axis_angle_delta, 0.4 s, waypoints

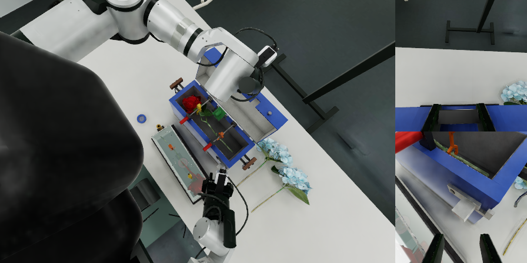R 256 -188 139, 50 50 -70, 71 -71 0, 43. L 522 25 321, 55 5 -83, 10 -99 0, 40. Camera 202 -124 894, 12 18 -98, 82 -58 0

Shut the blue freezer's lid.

right position: -0.1 0.0 0.1; rotation: -0.55 -0.84 0.06 0.1; gripper: 4.4
left position: -1.0 0.0 0.6; rotation: -0.91 -0.41 -0.08 0.3; gripper: 3.4
